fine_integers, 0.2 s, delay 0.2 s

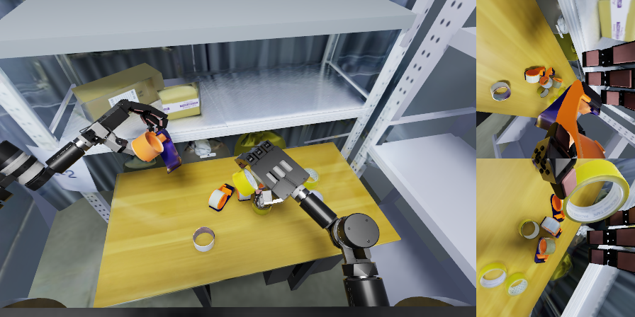R 560 -71 309, 7 88 -47, 100 -9 -2, 62, tips -36 89 159, 5 170 193, -27 175 155, -26 194 127. L 650 277 420, -20 -96 18, -90 25 36, 55, tips -40 -88 164, 2 -172 179, -30 -185 151, -33 -186 110. Base. Camera 113 -3 932, 67 -1 -75, 0 -100 1
56022,-7115,30914,-16425,-14864,-9723,6229,-3636,8867,15877,489,17002,19324,-2749,17544,15492,-2616,19364,12667,65002,27683,42032,10994,-9307,8219,5457,-4006,-8750,16413,171,-17197,17933,-2951,-18537,15062,-3251,-18606,10990,0,0,0

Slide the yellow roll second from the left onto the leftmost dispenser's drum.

56105,-6891,31383,-16342,-14787,-9840,6092,-3653,8872,15851,569,17029,19345,-2760,17530,15482,-2630,19347,12654,65021,27664,42048,11002,-9295,8231,5296,-3940,-8756,16466,170,-17234,17964,-2879,-18597,15100,-3262,-18580,10972,-6,-2,4
